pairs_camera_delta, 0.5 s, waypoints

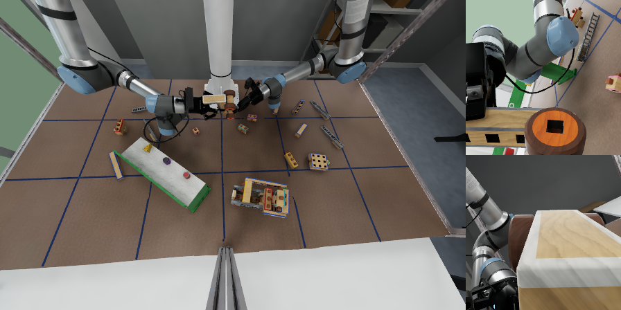R -52 -237 692, 96 -5 26, 5 100 1, 32. L 4 -243 782, -84 55 -3, -4 0 100, 41. Camera 809, 5 -42 -91

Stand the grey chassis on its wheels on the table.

R: position x=+0 y=+0 z=+0 grip=-32 | L: position x=+38 y=-27 z=-3 rotation rx=+0.0 ry=+0.0 rz=+0.0 grip=+1
